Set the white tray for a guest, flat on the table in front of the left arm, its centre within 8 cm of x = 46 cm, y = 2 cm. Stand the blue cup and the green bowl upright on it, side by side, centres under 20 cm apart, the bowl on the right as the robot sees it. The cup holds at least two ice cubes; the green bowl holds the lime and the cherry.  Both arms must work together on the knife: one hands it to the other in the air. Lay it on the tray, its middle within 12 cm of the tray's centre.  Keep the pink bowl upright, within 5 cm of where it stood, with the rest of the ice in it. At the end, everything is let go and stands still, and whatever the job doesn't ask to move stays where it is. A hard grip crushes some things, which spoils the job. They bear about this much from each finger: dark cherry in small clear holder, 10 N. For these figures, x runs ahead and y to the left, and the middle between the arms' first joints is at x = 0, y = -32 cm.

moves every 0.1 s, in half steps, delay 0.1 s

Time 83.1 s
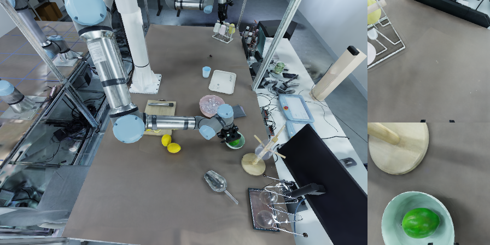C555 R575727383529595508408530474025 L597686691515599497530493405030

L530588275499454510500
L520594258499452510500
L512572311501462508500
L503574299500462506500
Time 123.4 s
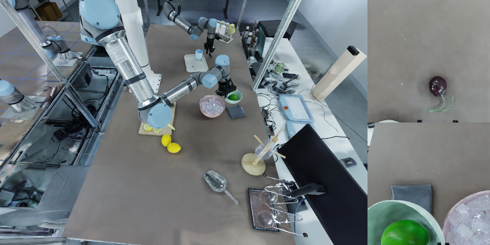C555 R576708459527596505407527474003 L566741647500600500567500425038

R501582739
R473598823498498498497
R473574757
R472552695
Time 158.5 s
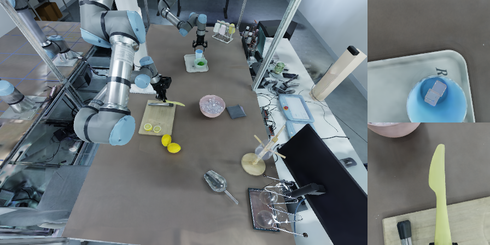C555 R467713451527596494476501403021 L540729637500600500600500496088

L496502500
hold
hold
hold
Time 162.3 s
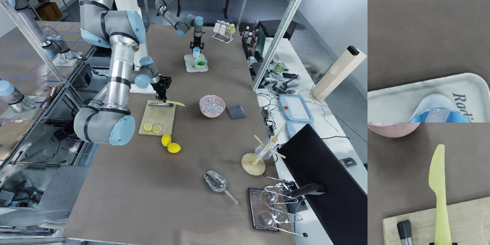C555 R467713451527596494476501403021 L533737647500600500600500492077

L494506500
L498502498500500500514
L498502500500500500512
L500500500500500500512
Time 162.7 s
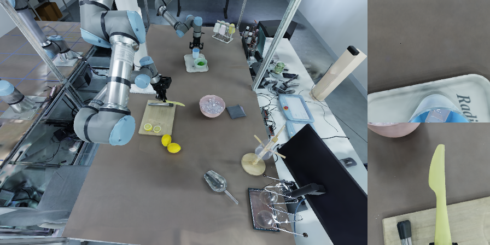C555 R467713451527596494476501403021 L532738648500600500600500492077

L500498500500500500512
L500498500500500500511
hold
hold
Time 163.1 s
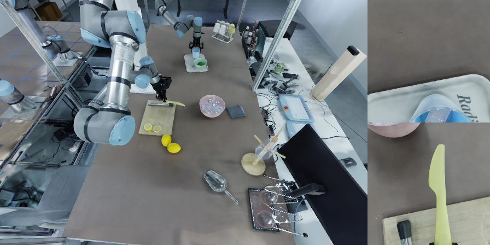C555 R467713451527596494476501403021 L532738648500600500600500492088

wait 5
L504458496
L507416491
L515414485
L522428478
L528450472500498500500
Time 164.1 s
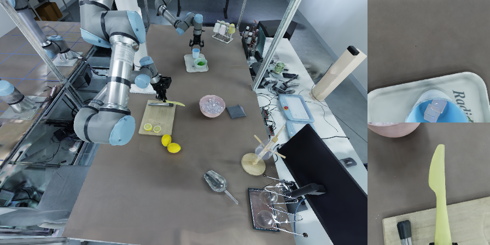C555 R467713451527596494476501403021 L533731647500600500600500492088

L532468468
L534478465
L534484465500496500500
L534488465
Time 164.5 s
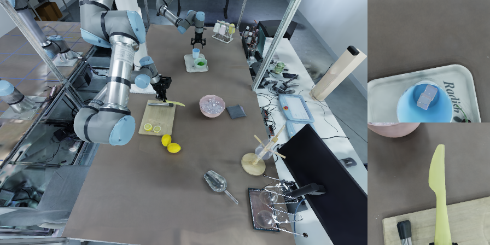C555 R467713451527596494476501403021 L537726643500600500600500493088

L528492472
L530498472500494500478
L530504472500494500478
L532508472500492500478
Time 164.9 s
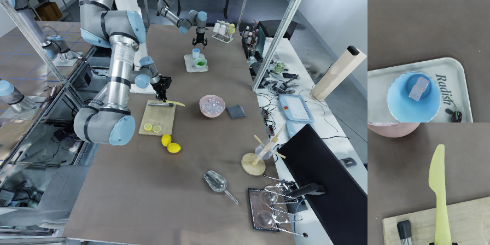C555 R467713451527596494476501403021 L540725640500600500600500494088

L532512472500492500490
L532512472500492500489
L530512474500492500500
L528512476500492500500
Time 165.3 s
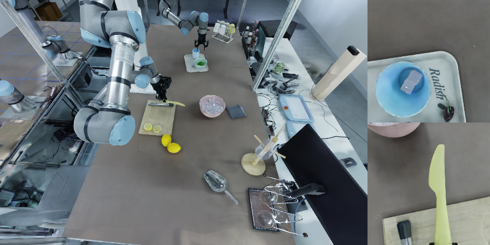C555 R467713451527596494476501403021 L544726636500600500600500497066

L526510478500492500500
L521510480500494500500
L517512485500496500468
L513514487500498500468
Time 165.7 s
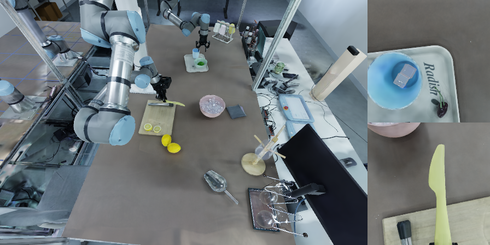C555 R467713451527596494476501403021 L547727634500600500600500500066

L509516489500498500468
L507518491
L505518492500500500480
L506518494500500500494
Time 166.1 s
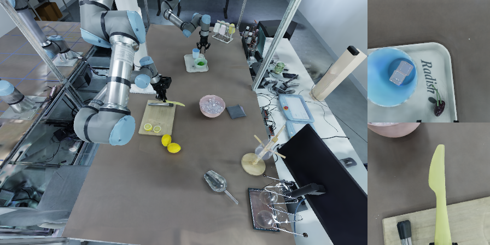C555 R467713451527596494476501403021 L548728633500600500600500501037

L504518494
L504516494
L504514494
L504514496
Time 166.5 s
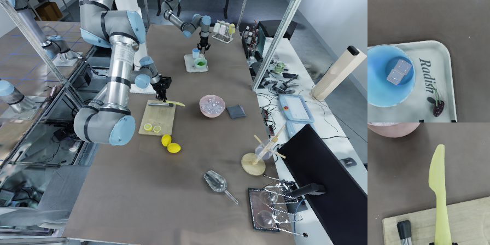C555 R467713451527596494476501403021 L549730632500600500600500501034

L502512496
L502512496
L502512496
L502510496
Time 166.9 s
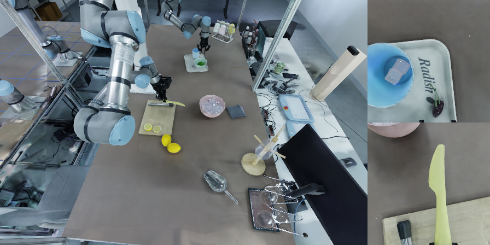C555 R467713451527596494476501403021 L549731632500600500600500501034

L502510496
L502510496
L502510496
L502512496
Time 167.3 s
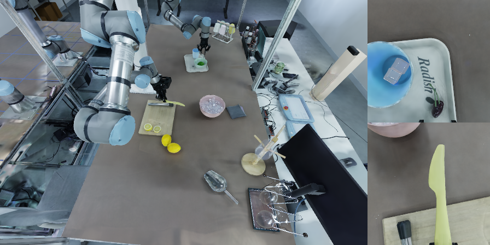C555 R467713451527596494476501403021 L549732631500600500600500501034

L502512496
L502510496
L502508496
L502506496
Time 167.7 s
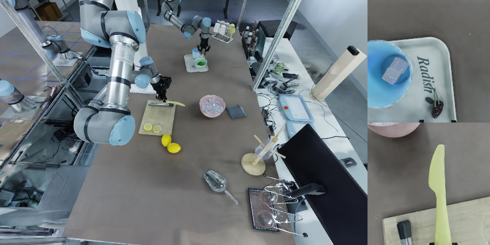C555 R467713451527596494476501403021 L550733631500600500600500501034

L502506496
L500504498
hold
hold
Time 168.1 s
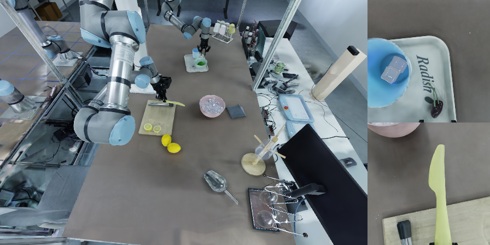C555 R467713451527596494476501403021 L550734631500600500600500501034

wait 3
L500502500502502500500
L500504500504504500500
L500506502504506498500
L502506500506508498500
L502506500506508496500
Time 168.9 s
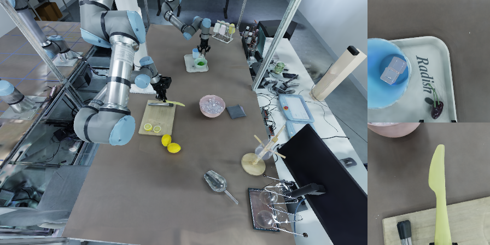C555 R467713451527596494476501403021 L550734631501600501600499500034

L502506500506510496500
L502506500506510496500
L502506498506510496500
L502506498506510496500
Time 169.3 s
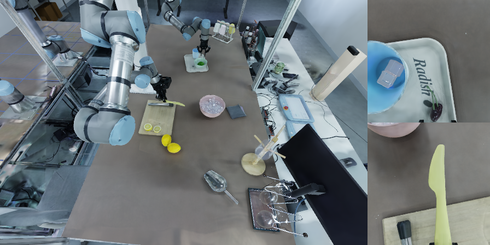C555 R467713451527596494476501403021 L550735631502600504600498496034

L502506498506510496500
L500506498506510496500
L500506500506510496500
L500506500506510496500
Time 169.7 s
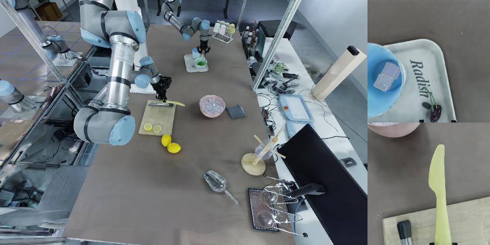C555 R467713451527596494476501403021 L550736631504600506600496492034

L500506500506508496500
L502508500506508496500
L502508500506508496500
L502508500506508496500
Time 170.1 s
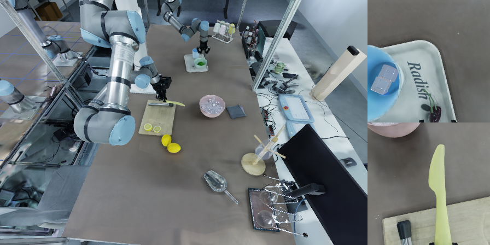C555 R467713451527596494476501403021 L550737631506599508599495488034

L502506498506510496500
L500506498506510498500
L500506498506510498500
L500506498504508498500
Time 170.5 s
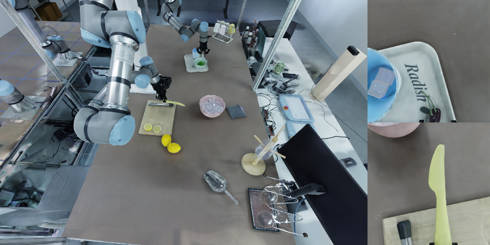C555 R467713451527596494476501403021 L550738631508599511599493485034

L502506498504508496500
L502506498504508496500
L502508500506508496500
L500506500504506498500
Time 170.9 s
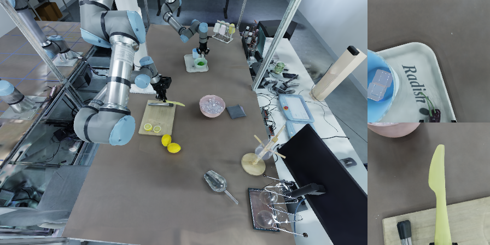C555 R467713451527596494476501403021 L551739631510599512598492481034

L500506500
L500506500
L500506500
L500508500
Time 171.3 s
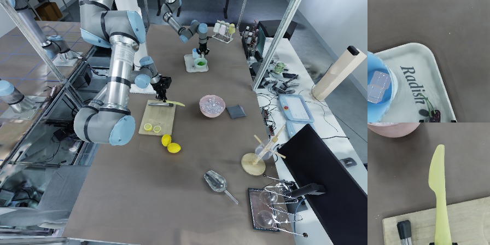C555 R467713451527596494476501403021 L551740631511598513597492479034

L500508500
L500508498
L502508498
L502508498
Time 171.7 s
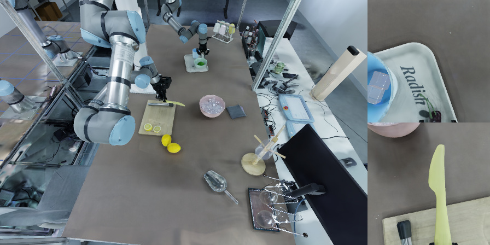C555 R467713451527596494476501403021 L551741631511598514597492479034

L502506500
L500506500
L500506500
L500508500
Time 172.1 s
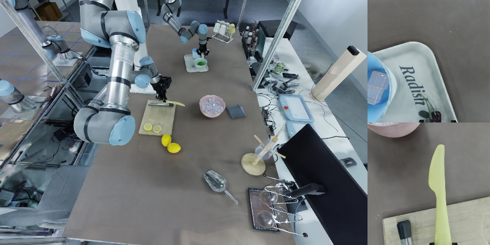C555 R467713451527596494476501403021 L551742631511598514597492479034

L500508500
L500510500
L500510500
L500508500
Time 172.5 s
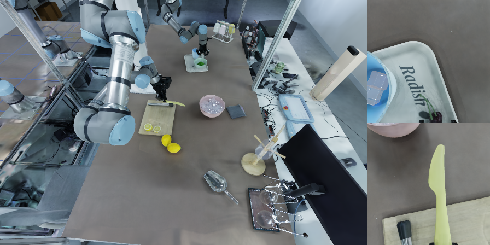C555 R467713451527596494476501403021 L551742631511598514597492479034

L500508500
L500508500
L502508498
L502508498
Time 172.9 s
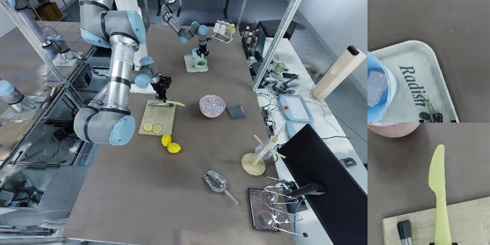C555 R467713451527596494476501403021 L551743632511598514597492479034

L502508498
L500508500
L500510500
L500510500
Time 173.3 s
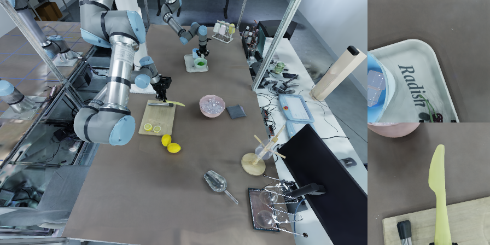C555 R467713451527596494476501403021 L551744631511598514597492479034

L500510500
L500508500
L500508498
L500508498
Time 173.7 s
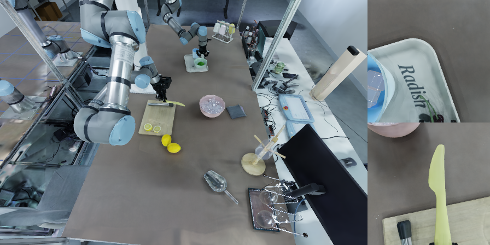C555 R467713451527596494476501403021 L551745631511598514597492479034

L500506500
L502508500
L502508500
L502506500
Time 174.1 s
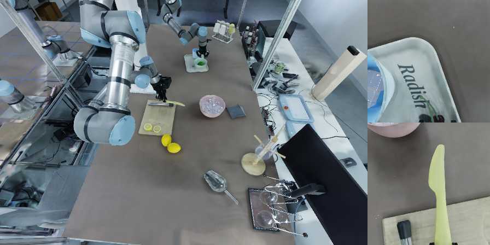C555 R467713451527596494476501403021 L551746631511598514597492479034

L500506500
L500508498
L500506498
L500508498
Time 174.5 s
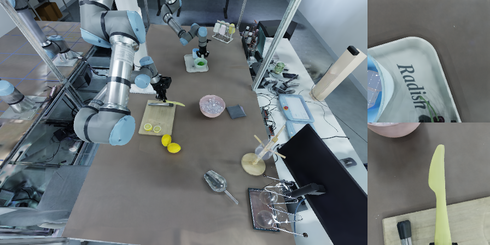C555 R467713451527596494476501403021 L551747631511598514597492479034

L500508500
L500506500
L500506500
L500506500
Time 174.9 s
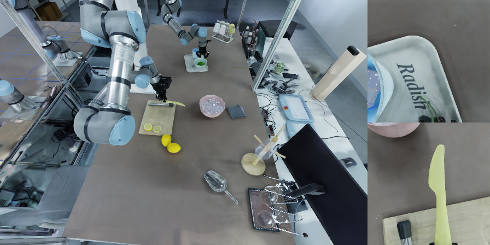C555 R467713451527596494476501403021 L551748631511598514597492479034

L500506500
L502508500
L502508500
L502508498
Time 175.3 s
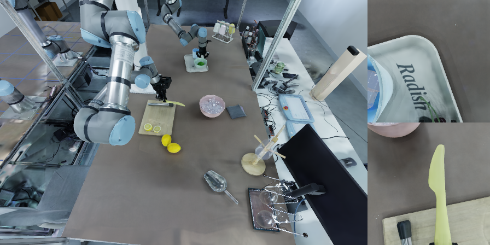C555 R467713451527596494476501403021 L551749631511598514597492479034

L500500500
L500500500
L500498500
L498496500
L498494500
L498492498
L498494498
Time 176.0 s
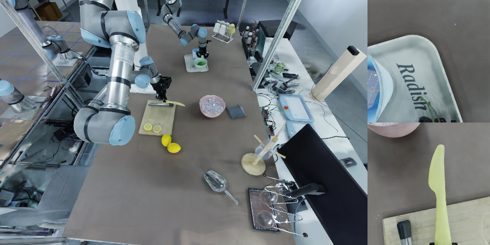C555 R467713451527596494476501403021 L551749631511598514597492479034

L498496500
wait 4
L498498500
hold
hold
L500502500
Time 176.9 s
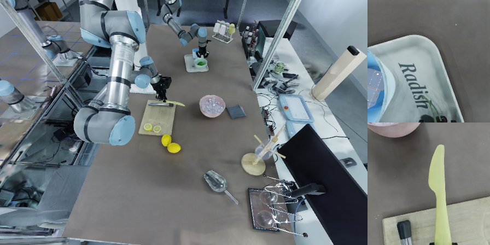C555 R467713451527596494476501403021 L550748631511598513597492479034

hold
L500504500
L500506500
L500508500
L500508500
L500508500
L500506500
L500504498
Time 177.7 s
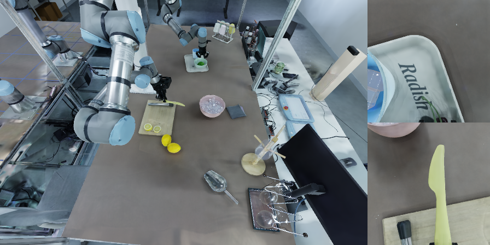C555 R467713451527596494476501403021 L550748631511598513597492479034

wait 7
L502486502
L504472502
L506450502
L506432502
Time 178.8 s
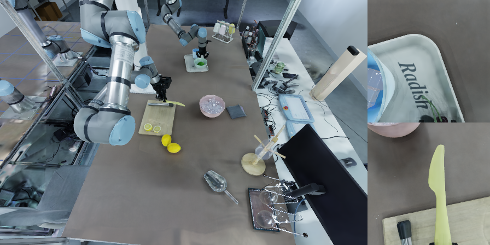C555 R467713451527596494476501403021 L550748631511598514597492479034

L513434511500490502500
L519442519498480504500
L524460526498468506500
L530476530499460508500
